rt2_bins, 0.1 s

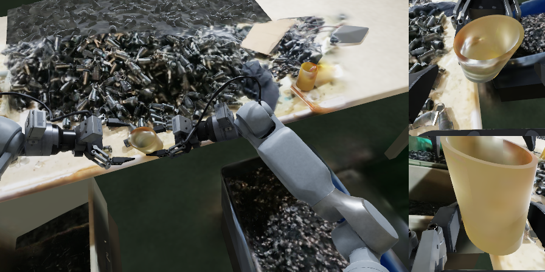R 606 -32 108, 24 93 -28, 96 -18 22, 62. L 599 10 144, 5 -88 -47, -97 7 -23, 98. Camera 102 -29 768, 58 -19 -79, -31 -95 0

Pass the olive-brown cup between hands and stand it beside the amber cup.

0 127 120 129 129 128 124 200 128 128 128 128 128 128 0
